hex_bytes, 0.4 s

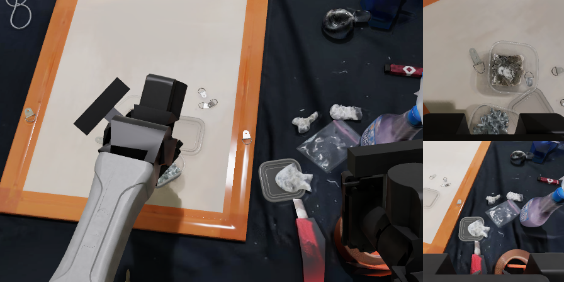R 200 673 201, -9 70 71, 99 -1 13, 28. L -91 782 323, -24 87 42, 65 -17 74, 16. Camera 836, 0 91 42, 100 0 0

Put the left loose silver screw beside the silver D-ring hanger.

8008008008008008009E47E77EE860800800800C6F
